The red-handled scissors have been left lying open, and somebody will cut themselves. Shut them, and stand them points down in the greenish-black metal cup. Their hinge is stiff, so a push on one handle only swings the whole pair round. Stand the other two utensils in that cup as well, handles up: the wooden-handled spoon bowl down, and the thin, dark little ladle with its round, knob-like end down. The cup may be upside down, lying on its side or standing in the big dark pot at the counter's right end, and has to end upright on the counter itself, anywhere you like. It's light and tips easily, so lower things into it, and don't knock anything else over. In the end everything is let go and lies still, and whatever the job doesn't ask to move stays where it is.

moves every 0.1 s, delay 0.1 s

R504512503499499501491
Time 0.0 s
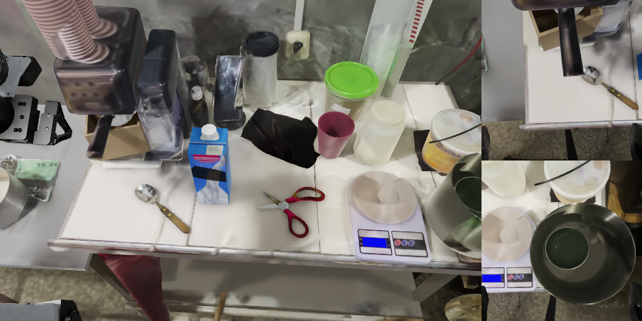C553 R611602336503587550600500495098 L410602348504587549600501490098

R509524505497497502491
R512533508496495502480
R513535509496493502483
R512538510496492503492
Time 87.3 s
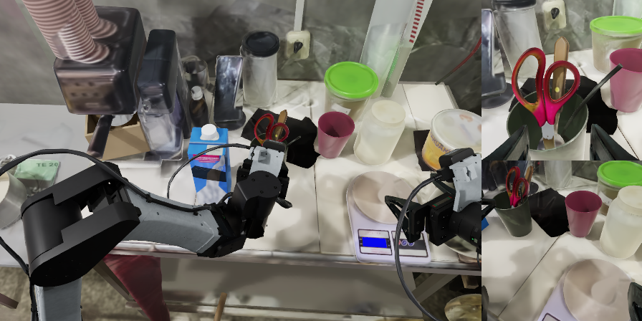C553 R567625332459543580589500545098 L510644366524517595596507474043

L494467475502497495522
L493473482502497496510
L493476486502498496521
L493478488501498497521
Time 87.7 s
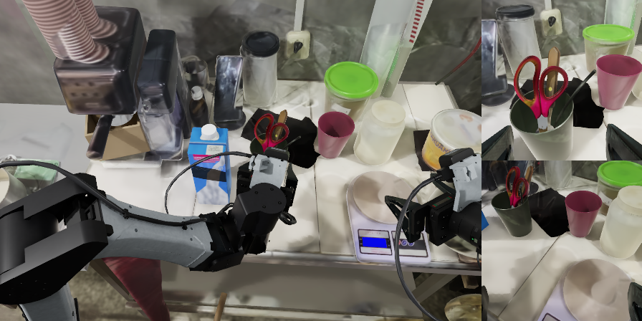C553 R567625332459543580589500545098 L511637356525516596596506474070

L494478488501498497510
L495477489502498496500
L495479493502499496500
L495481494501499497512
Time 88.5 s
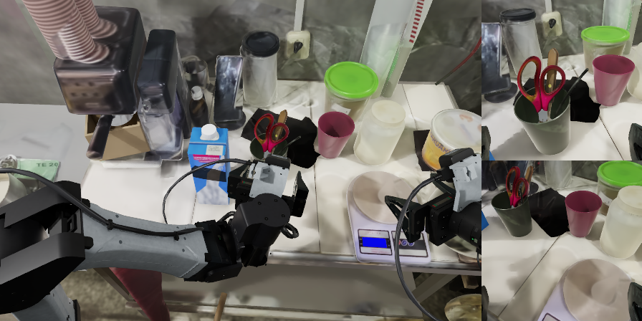C553 R567625332459543580589500545098 L510634350524516596597506475097

L495483498501499496500
L495483499501499496500
L496484499501499497500
L496484499501499497500
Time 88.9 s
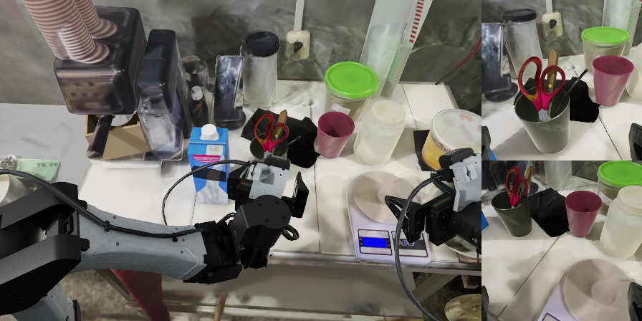C553 R567625332459543580589500545098 L510634349523516596597506475097

L496484499501500497500
L497486499501500496500
L498492500
hold
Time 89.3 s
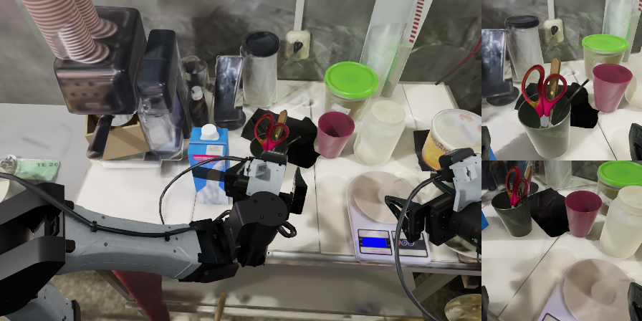C553 R567625332459543580589500545098 L509630349523514596597503476097

hold
hold
hold
hold
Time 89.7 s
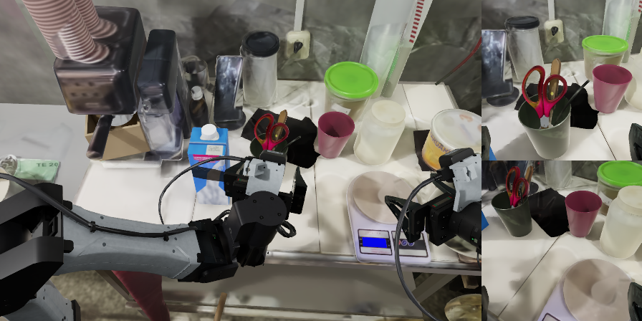C553 R567625332459543580589500545098 L509630349523514596597503476097

hold
hold
hold
hold
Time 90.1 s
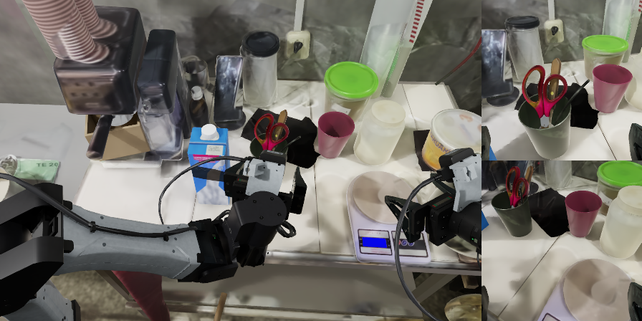C553 R567625332459543580589500545098 L509630349523514596597503476097

hold
hold
hold
hold
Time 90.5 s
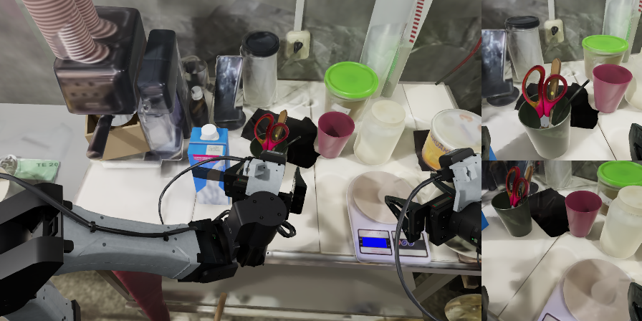C553 R567625332459543580589500545098 L509630349523514596597503476097

done
